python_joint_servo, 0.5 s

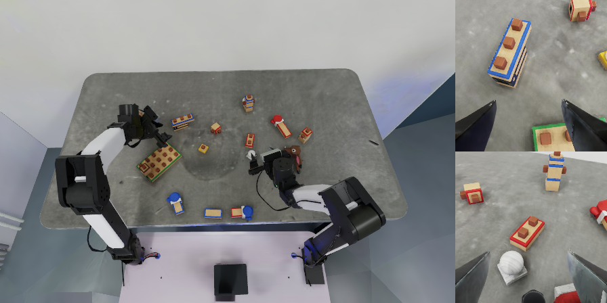R joints 27 91 23 46 6 1, 362 -141 75, 86 32 -41, 36 -93 1, 71. L joints 1 104 70 -20 27 44, 453 236 88, 50 -45 -74, -74 -66 -10, 62. Camera -90 -9 918, 48 0 -88, 0 -100 0
right.servo_j([0.466, 1.583, 0.396, 0.802, 0.098, 0.009])
right.gripper.move(0.071)
left.servo_j([0.020, 1.815, 1.215, -0.352, 0.465, 0.768])
left.gripper.move(0.062)

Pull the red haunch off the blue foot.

right.servo_j([0.503, 1.815, 0.662, 0.729, 0.008, -0.034])
right.gripper.move(0.065)
left.servo_j([-0.010, 2.156, 1.783, -0.789, 0.471, 0.957])
left.gripper.move(0.055)
